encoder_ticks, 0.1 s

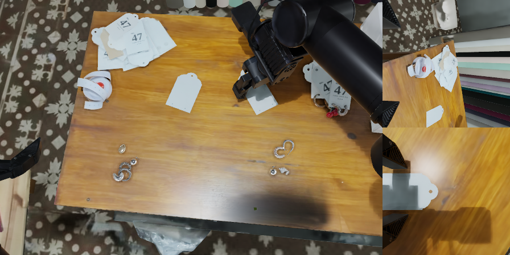R joints -75 -7 75 -43 -92 73 -23, 535 -60 11, 10 6 -99, 46 -89 0, 71. L joints 3 7 46 -129 -30 46 -92, 378 426 167, 75 -36 -56, -41 -91 3, 103. Camera 151 26 879, 31 8 -95, 3 -100 -7
1195,1965,2907,1556,1006,2884,1789,71,2084,2124,2577,583,1711,2569,1002,103

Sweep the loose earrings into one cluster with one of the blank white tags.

1196,1969,2913,1564,1014,2878,1800,70,2084,2124,2577,583,1711,2569,1002,103
